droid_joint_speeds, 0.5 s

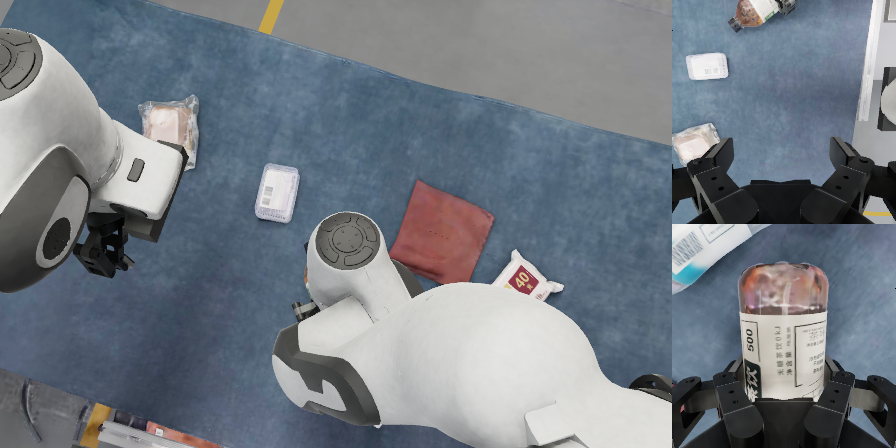R joints 12 13 22 -150 -11 161 143, 346 7 47, -2 2 -100, -58 81 3, 63. L joints -1 -41 0 -153 -1 112 45, 329 240 323, 1 -1 -100, -100 1 -1, 85. Camera 147 -40 1019, 32 8 -94, 25 -97 0

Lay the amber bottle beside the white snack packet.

[0.03, -0.08, -0.02, -0.01, 0.11, -0.05, -0.07, 0.73, 0.00, 0.00, 0.00, 0.00, 0.00, 0.00, 0.00, 0.00]
